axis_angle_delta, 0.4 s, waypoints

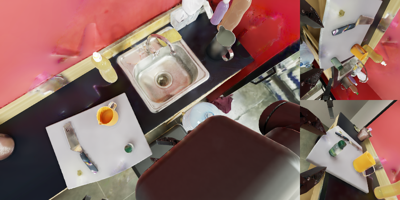R 115 34 95, 57 71 -40, 47 -69 -55, 84. L 101 324 93, 61 -69 -38, -40 -68 61, 102. Camera 163 19 885, 18 -12 -98, -56 -83 0

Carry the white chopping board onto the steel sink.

right position: -1.3 1.2 -0.3; rotation: 0.88 0.24 0.41 6.6; gripper: 7.5
left position: -0.1 -0.3 -1.3; rotation: -0.97 0.06 -0.22 7.6; gripper: 7.9
